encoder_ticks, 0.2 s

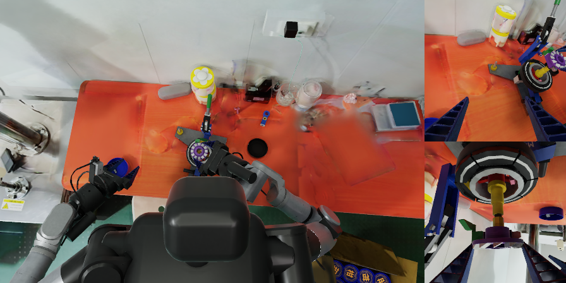R joints -17 -38 35 -137 -27 61 88, 341 8 196, 51 56 -65, -83 52 -20, 65. L joints 47 62 14 -130 -47 -20 -24, 293 268 212, 74 -54 -39, -44 -84 32, 79. Camera 41 -34 1244, 31 0 -95, -1 -100 0
1850,1615,2446,487,1742,2745,3046,65,2585,2750,2208,569,1518,1823,1780,79

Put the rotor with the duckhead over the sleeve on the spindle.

1857,1615,2451,502,1744,2728,3039,24,2585,2750,2208,569,1518,1823,1780,79
